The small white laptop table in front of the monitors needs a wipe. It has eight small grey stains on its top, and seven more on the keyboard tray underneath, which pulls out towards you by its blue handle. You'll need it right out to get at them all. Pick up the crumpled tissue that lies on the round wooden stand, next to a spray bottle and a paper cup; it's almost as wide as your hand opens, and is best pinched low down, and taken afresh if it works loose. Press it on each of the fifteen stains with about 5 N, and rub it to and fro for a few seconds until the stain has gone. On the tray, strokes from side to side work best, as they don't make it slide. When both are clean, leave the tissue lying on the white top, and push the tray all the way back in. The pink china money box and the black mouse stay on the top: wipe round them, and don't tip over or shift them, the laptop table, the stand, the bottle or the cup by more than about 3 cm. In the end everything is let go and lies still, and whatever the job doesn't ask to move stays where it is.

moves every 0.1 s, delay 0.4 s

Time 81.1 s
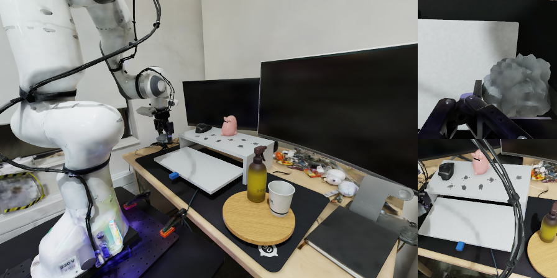C520 R439578473500600500429500571075e421448376

R581508516498487500490
R568511516498488500490
R557512516498489500490
R537519512498492500490
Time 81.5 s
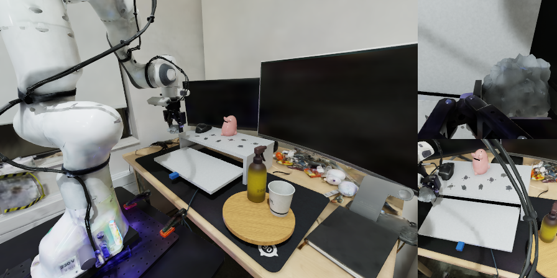C520 R456570474500600502423499564075e423448373

R524525509498496499490
R512524505
R506520503
R504514502
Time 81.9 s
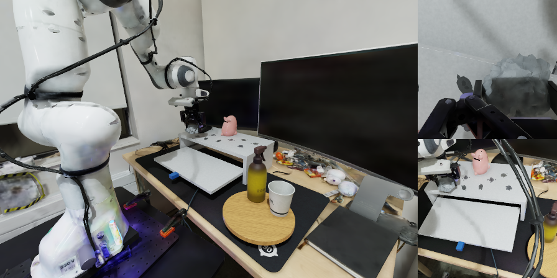C520 R477573477500600502416499554075e429451381

R504511501
R503512500
R502517499
R494517503
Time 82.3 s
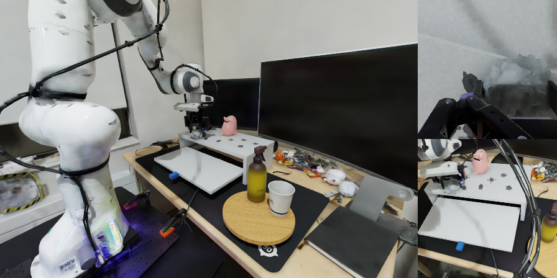C520 R480579478499600499414500552075e432454387

R485516507
R471516515
R459516521
R478516509
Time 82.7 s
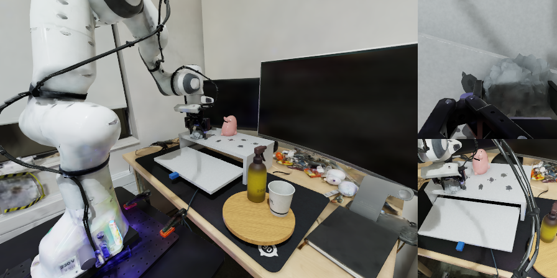C520 R480581478499600499414500552075e433454388

R502517494
R528516480
R542515471
R524516481
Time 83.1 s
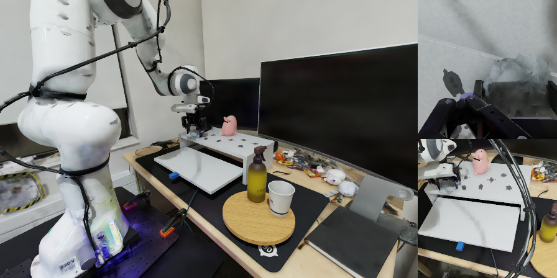C520 R475580482499600501414499550075e432454388

R499516494
R473516508
R458516517
R476516506
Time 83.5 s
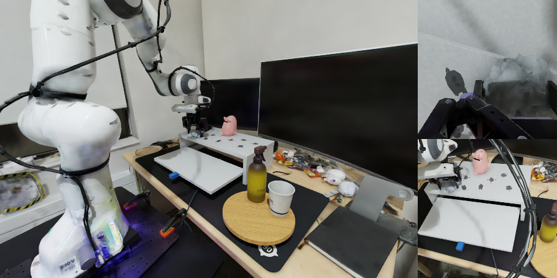C520 R479581481500600501414499551075e432455388

R501516492
R527516478
R542515470
R523515480
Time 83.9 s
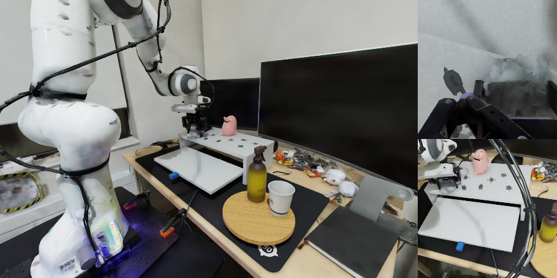C520 R475581483499600501414499550075e432455388

R498516493
R473516507
R458515516
R476515506
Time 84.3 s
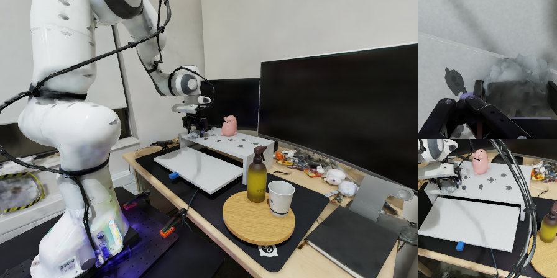C520 R479581481499600501414499551075e432455388

R500516492
R527515478
R542515469
R523515479
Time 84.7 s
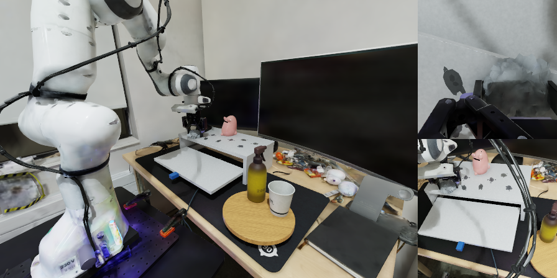C520 R475581483499600501414499551075e432455389

R498515493
R486516499
R485515500
R488515498
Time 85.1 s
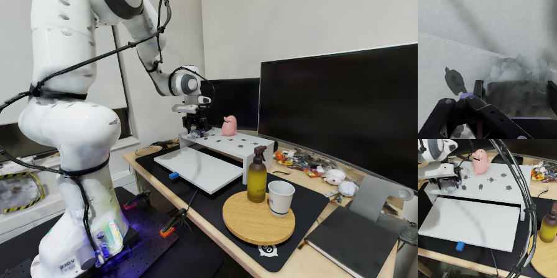C520 R479581481499600501414499551075e432455389

R491515497
R492515496
R493515496
R493515496
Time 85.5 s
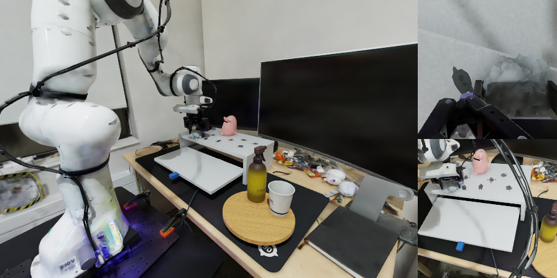C520 R479581481499600501414499551075e433455388

R493515496
R506515487499507499490
R519514477499512499490
R531514468499516499490
R541515459499518499490
R545515454499519499490
R545516451498520499490
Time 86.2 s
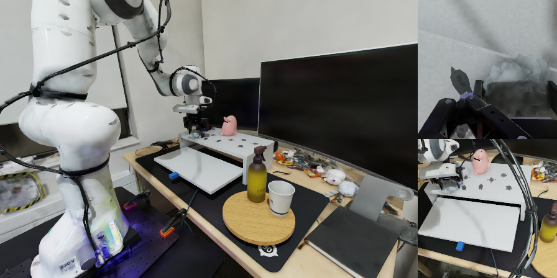C520 R479581481499600501414499552075e433455388

R521516471498515499490
R497516491498510498490
R475516511498506498490
R464515523499504498490
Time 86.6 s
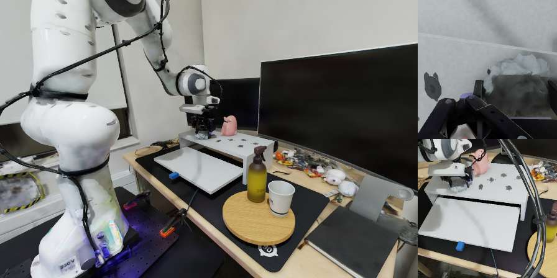C520 R488580476499600502422498562075e435454387

R479516509499503498490
R500516490498502498490
R522516471498502498490
R534515459498502498490
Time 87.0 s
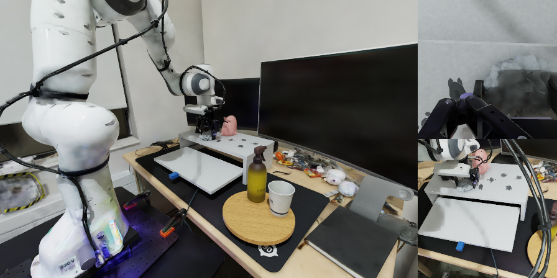C520 R492581472499600502429498570075e436454386

R519515473498502498490
R498516491
R476516510
R464515523
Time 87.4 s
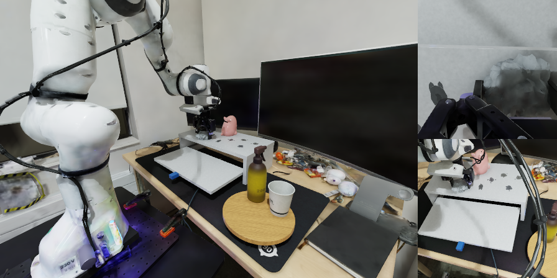C520 R490581474499600502430498571075e435454387

R479515509
R500516490
R522515471498502498490
R534515459498502498490
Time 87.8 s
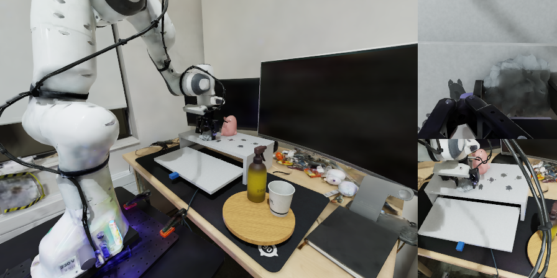C520 R494581471499600502430498572075e436454386

R519515473
R497516491
R476516510
R464515523
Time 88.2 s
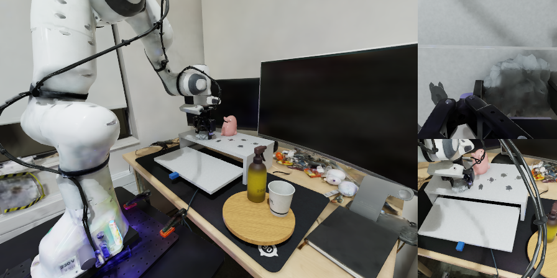C520 R491581474499600502430498571075e435454387

R482515520498512498490
R506516513498524498490
R531516504498533498490
R546516499498537499490
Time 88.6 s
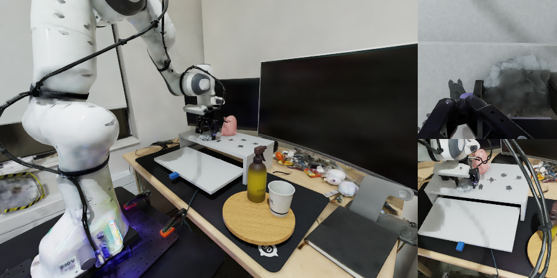C520 R493581472499600502430498571075e436454386

R539517511497539500490
R527517525497540500490
R516517538496541500490
R509517547497541499490
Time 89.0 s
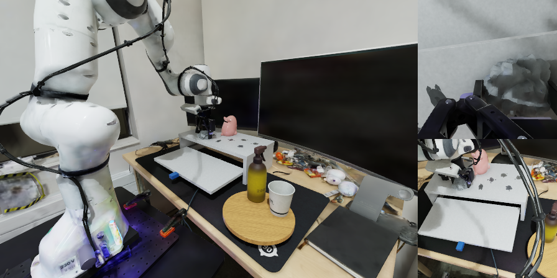C520 R492581477499600503446497584075e436456389

R505517523497529499490
R503517497497518498490
R501516469497510499490
R500516452497506499490
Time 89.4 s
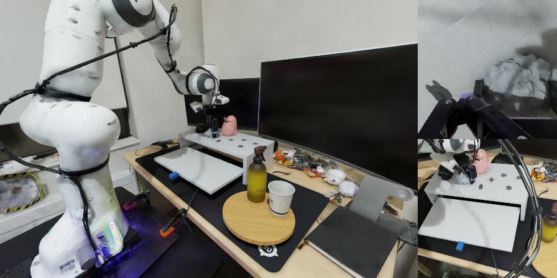C520 R500581483499600503481497598075e439460394

R499516469497505499490
R497517492497504499490
R496517517498503499490
R497517535498502499490
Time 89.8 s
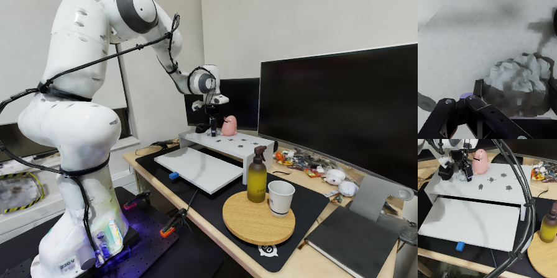C520 R501581487499600503498497600075e439463398

R497517517498502499490
R497517492497503499490
R497516466497503499490
R496515449498503499490
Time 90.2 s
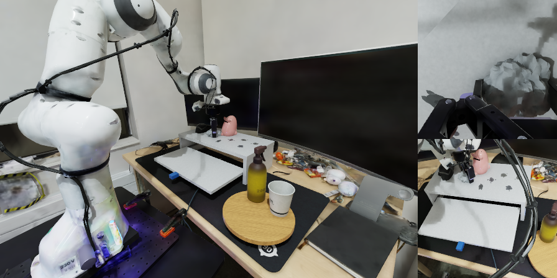C520 R502581485499600502500498600075e439461397

R497516466498503499490
R496516489497502499490
R496516498497501499490
R496516501497501499490
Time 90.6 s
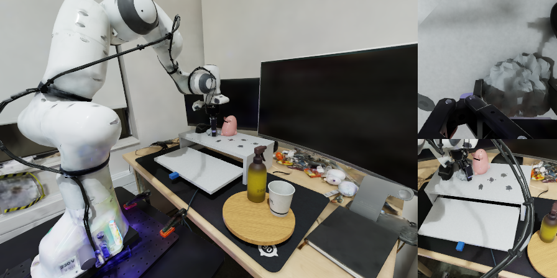C520 R502581487499600503499497600075e439463399

R496516500497501499490
R496516500497501499490
R496516500497501499490
R496516499497501499490
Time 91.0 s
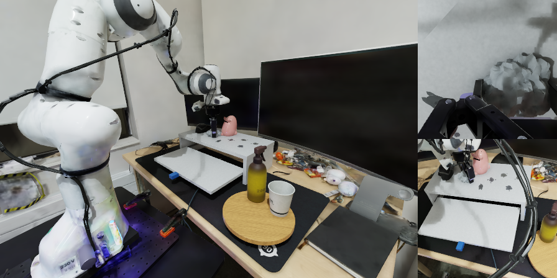C520 R502581484499600503501497600075e438461397

R496516499497501499490
R496516499497501499490
R497516516497501499490
R498516532497501499490
R495516514497493499490
R492516489498484499490
R490516462498477498490
R488515443498473498490
R494515431497471498490
R499515423496470498490
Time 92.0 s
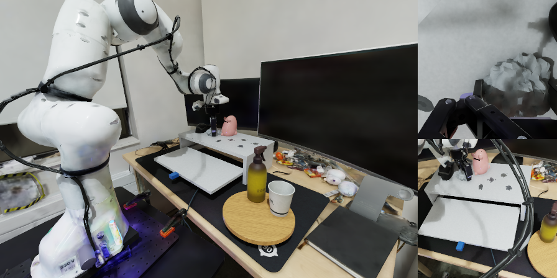C520 R501581489499600502498498600075e439463399

R512515425496469498490
R522515430497469498490
R530515435497469497490
R535516437497469497490
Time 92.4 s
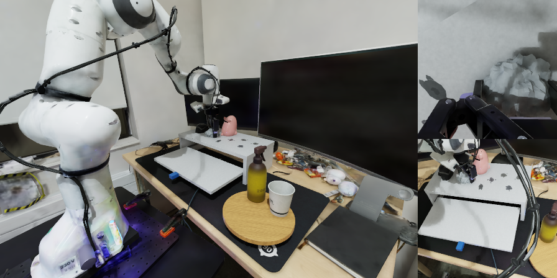C520 R500581481499600503470496595075e438460394

R516516461497478497490
R495516485497486497490
R475516507497493497490
R463515520498496497490
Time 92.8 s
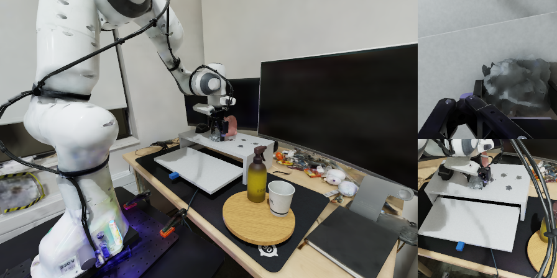C520 R507581466498600503443496582075e439456387

R478516506498498498490
R497516486498500498490
R518516467498501498490
R530515455498501497490
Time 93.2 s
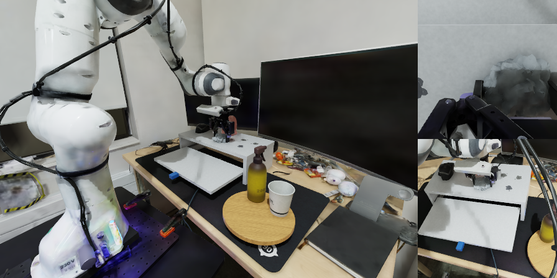C520 R509581463498600502431497573075e440455385

R515516469497501498490
R495516489498501498490
R474516510498500498490
R463515523498500498490
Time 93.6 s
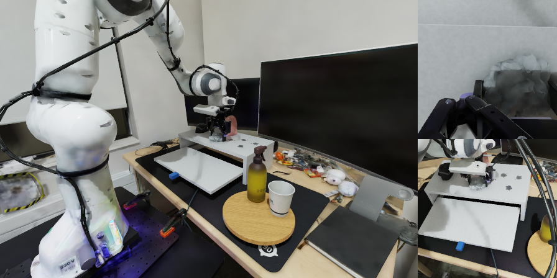C520 R508581464498600503430497571075e440455385

R477515508498501498490
R497516489497501498490
R518516468497502498490
R531515456497502497490
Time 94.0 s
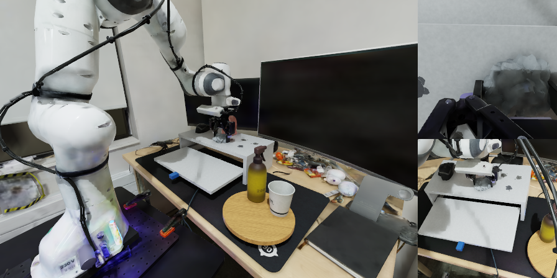C520 R509581462498600503430497571075e440455384

R517516470497501497490
R496516489497500498490
R476516509498500498490
R464515522498500498490
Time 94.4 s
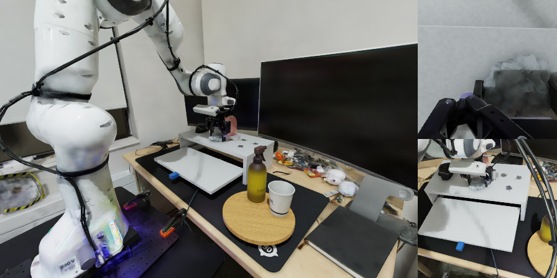C520 R506581465498600503430497571075e439455385

R484515512498495498490
R510516498497491497490
R536516483497487497490
R554516474497485497490
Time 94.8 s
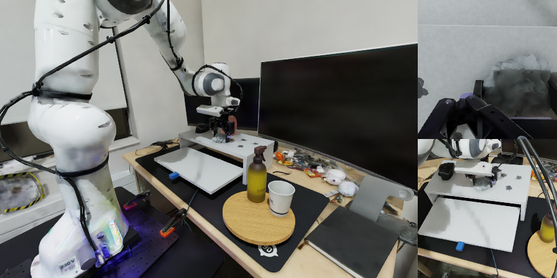C520 R509581462498600503430497572075e440455384

R564517469497484497490
R567517468497483498490
R536517483497488499490
R505517498496493499490
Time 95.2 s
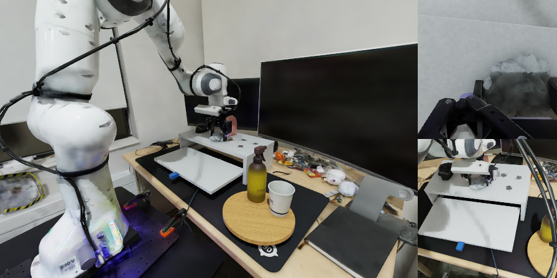C520 R509581464499600503424497565075e441456385

R476516513497497500490
R459515522497498500490
R477516509497499500490
R498516493496501500490
